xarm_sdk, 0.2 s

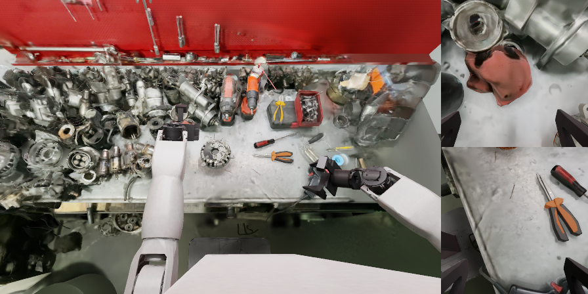R 378 -268 165, 28 60 -75, 90 -43 -1, 90. L 592 206 120, 53 -3 -85, -7 -100 0, 89. Base. Head 0 66. Camera 160 60 934, 40 0 -92, 0 -100 0
right.set_servo_cartesian([377.7, -268.5, 165.0, -178.9, -41.4, 63.5])
right.set_gripper_position(849)
left.set_servo_cartesian([591.8, 205.6, 120.0, -179.7, -32.3, -4.1])
left.set_gripper_position(842)
base.move(0.0, 0.0, 0.0)
head.move(0.0, 66.4)

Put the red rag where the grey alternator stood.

right.set_servo_cartesian([371.3, -271.1, 165.7, -178.4, -41.2, 63.3])
right.set_gripper_position(850)
left.set_servo_cartesian([603.9, 196.7, 112.3, -181.0, -30.5, 2.1])
left.set_gripper_position(850)
